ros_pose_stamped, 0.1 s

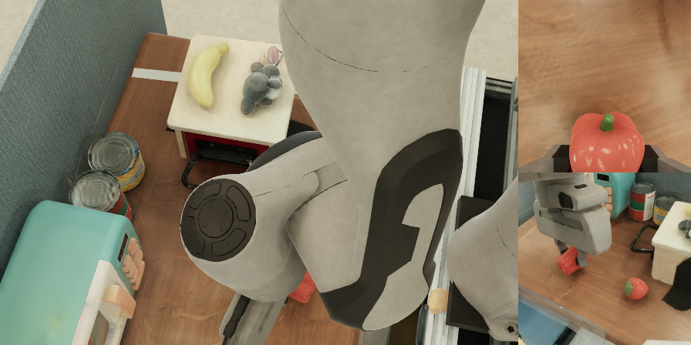R 258 79 37, -22 -17 -96, -24 -94 23, 42. Camera 241 316 796, 10 -43 -89, -97 -22 0
pose: {position: {x: 0.2577, y: 0.0795, z: 0.0369}, orientation: {x: 0.981, y: -0.132, z: -0.098, w: 0.102}}
gripper: {position: 0.0416}

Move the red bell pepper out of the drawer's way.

pose: {position: {x: 0.2608, y: 0.0809, z: 0.0305}, orientation: {x: 0.981, y: -0.131, z: -0.101, w: 0.102}}
gripper: {position: 0.0377}
